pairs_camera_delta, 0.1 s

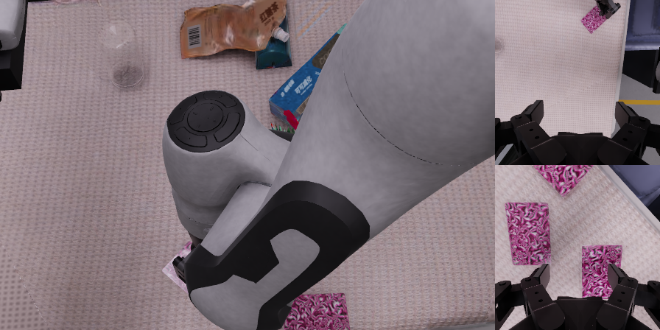R -33 121 818, 1 49 87, -66 66 -36, 69. L -247 -27 578, -1 47 88, 11 88 -46, 85. Camera 815, 0 -48 -87

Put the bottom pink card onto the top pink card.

R: position x=+47 y=-13 z=+11 rotation rx=+0.0 ry=-0.2 rz=+0.0 grip=-1
